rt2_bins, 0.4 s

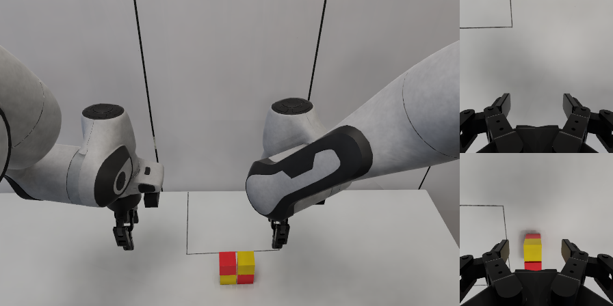R 399 -97 190, 0 0 -100, -100 1 0, 66. L 418 223 171, 0 0 -100, -100 0 0, 66. Camera -151 36 882, 76 -4 -65, -4 -100 2

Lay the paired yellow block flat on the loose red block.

0 128 128 128 128 128 128 58 128 128 128 128 128 128 56
